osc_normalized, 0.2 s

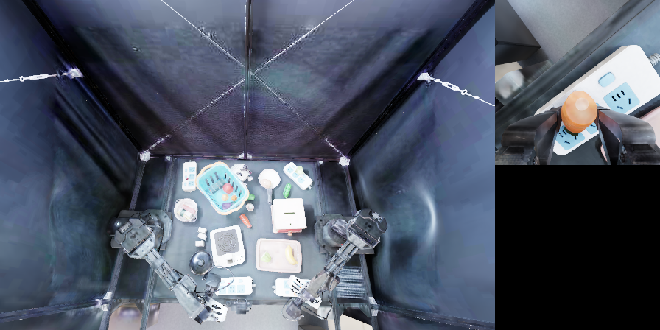R -263 -257 44, -7 5 -100, 63 78 0, 33. L -325 121 185, -6 -7 -100, 24 97 -8, 62. Camera -223 3 1253, 44 -1 -90, 2 -100 2

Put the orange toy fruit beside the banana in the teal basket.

[0.000, 0.000, 0.000, 0.000, 0.000, 0.000, 0.10, 0.000, 0.000, 0.000, 0.000, 0.000, 0.000, -1.00]
